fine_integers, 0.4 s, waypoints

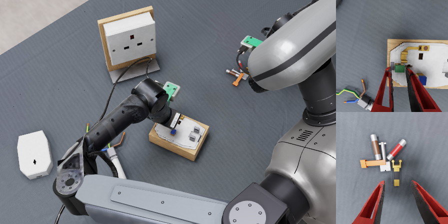R 341 -267 35, 20 3 -98, 14 -99 0, 42. L 395 91 79, 10 -25 -96, -94 -34 0, 23. Camera -28 461 1132, 36 -33 -87, -68 -73 0
34110,-26692,3517,-31042,-2123,-3237,4200,39460,9146,7915,24335,-17006,3411,2327

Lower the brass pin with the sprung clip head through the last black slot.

34128,-26688,3521,-31037,-2124,-3240,4224,39311,8965,8566,24175,-17044,3551,2277
